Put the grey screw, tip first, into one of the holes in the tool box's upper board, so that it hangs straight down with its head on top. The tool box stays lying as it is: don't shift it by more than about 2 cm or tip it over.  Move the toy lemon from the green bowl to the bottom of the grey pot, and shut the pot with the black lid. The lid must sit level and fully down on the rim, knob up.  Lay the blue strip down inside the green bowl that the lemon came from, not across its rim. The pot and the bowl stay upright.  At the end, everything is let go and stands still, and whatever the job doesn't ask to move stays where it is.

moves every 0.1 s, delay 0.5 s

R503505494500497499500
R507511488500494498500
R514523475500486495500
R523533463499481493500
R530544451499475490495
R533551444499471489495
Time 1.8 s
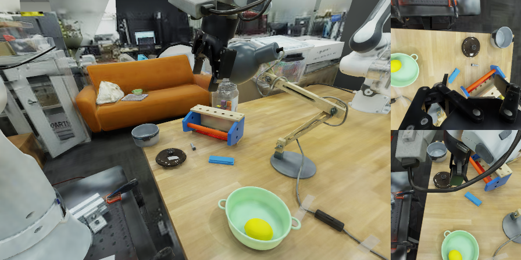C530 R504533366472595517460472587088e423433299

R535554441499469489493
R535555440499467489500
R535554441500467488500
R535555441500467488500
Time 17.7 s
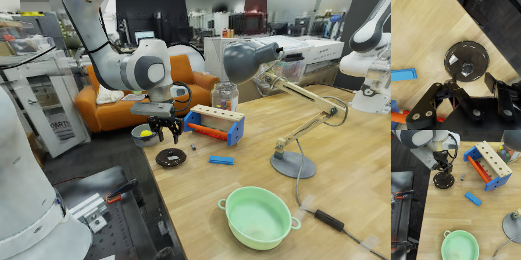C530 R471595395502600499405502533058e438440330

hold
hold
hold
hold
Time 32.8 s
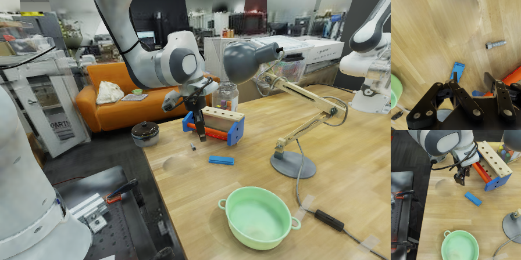C530 R506591393516599498499502600056e445443333

R506511505501503499500
R505507504
R504506504
R504506504
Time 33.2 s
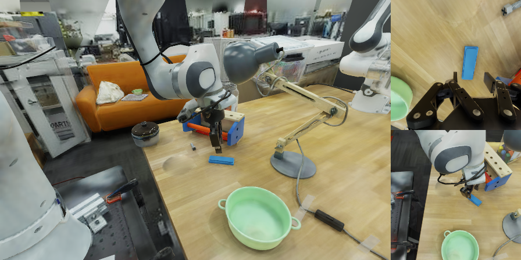C530 R519598386516599496519501598056e452448337

R503506503
R502505502
R501504501
hold
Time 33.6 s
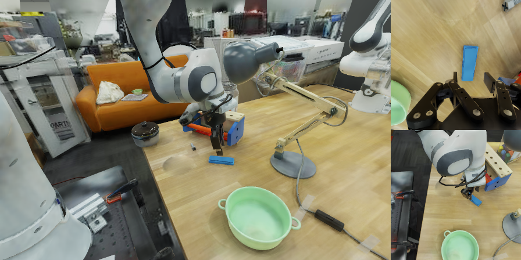C530 R520601387517599496521500598056e453450339

hold
hold
R500498500
hold
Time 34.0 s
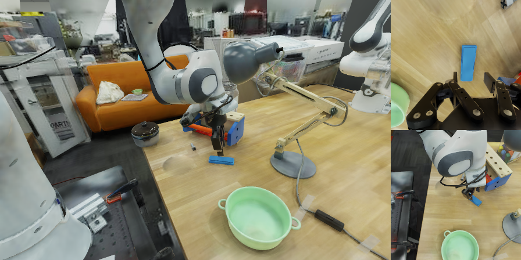C530 R520602387517599497523500597056e454451340

hold
R499499499
R499499499
R499499499
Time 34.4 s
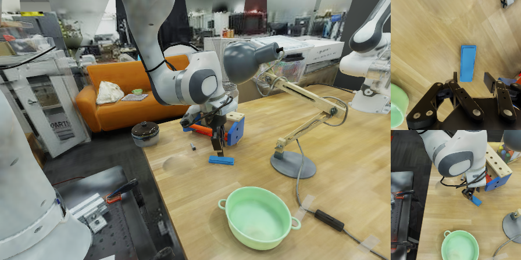C530 R521603388517598496523500597056e454452341

R499499499
R499505499
R499511499
R499517499
R499520499
R499521500
R500517501
R501515502
R501513503
R501513504
R501512504
R501512504
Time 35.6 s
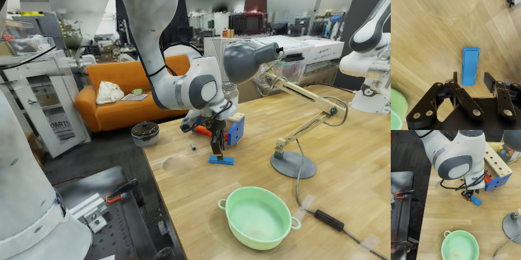C530 R520607387517598496523500597056e456454343

R501512504
R501510504
R501508504
R500506504
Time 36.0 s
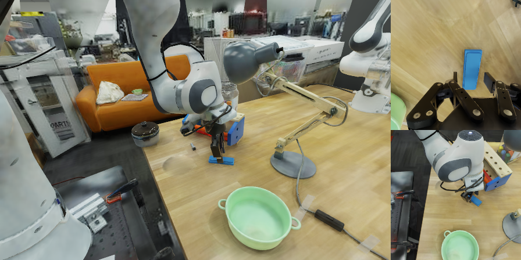C530 R520609386517598496523500597056e456455345

R500504504
R500504503
R500503502
hold
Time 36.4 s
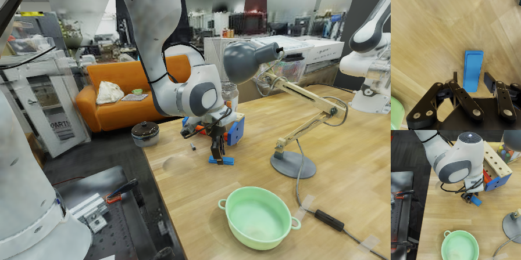C530 R520611386517598496522500597056e457457346

hold
hold
hold
hold
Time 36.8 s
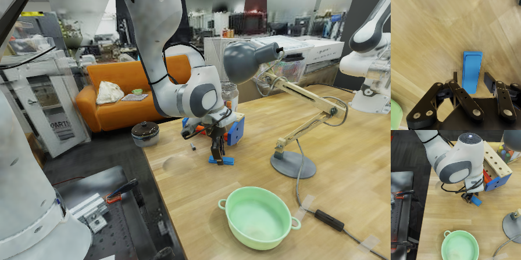C530 R520612387517598496523500597056e458458347

R500499499500500500460
R500499499500500500460
R500499500500500500460
R499499500500500500460
R499499500500500500467
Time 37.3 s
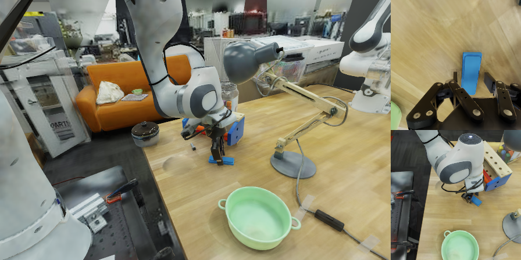C530 R520613388517598496523500597056e458458347

R499499500500500501469
R499499500500500501469
R499499500500500500469
hold
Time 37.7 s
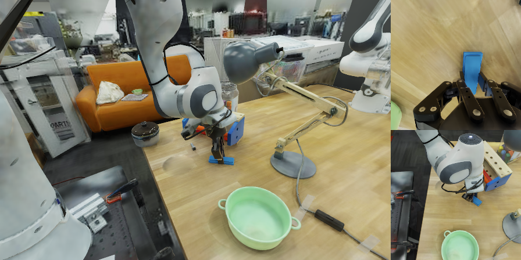C530 R520613387517598496523500597032e458458347

hold
hold
hold
R499491499
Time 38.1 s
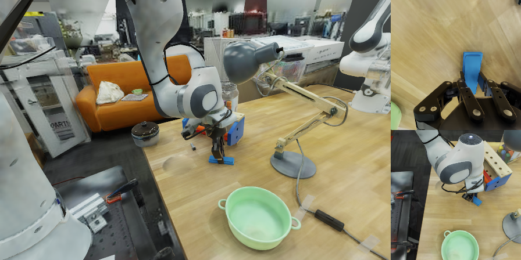C530 R521613388517598497523499597032e458458347

R499483499
R494463492499502500490
R488446483499504501490
R488438459498509501490
R488435438499512501490
R496448418499513501490
R502461407499513501490
R509477404499512501490
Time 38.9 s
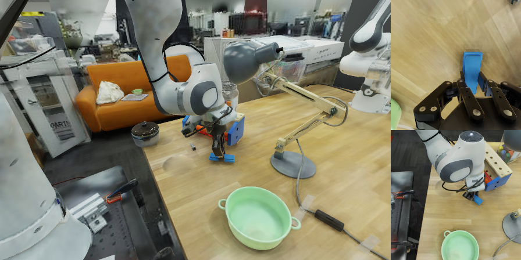C530 R521607388518598497524499597032e456454343

R514487404499511501490
R519494407499510501490
R522497410500509501490
R522502421500507500490
